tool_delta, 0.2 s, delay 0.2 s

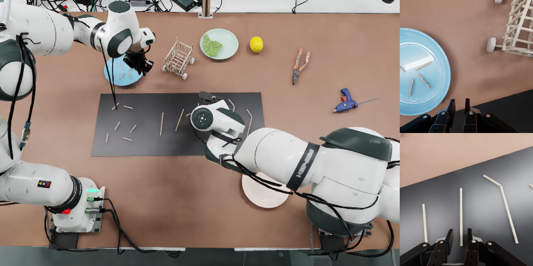R 50 987 454, 13 90 42, 95 1 -31, 27. L -265 923 651, -1 100 -1, 96 1 -28, 20. Camera 1017, 0 93 36, 100 0 0

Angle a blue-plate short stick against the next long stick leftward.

R500501499500499499499 L506425497498501522501
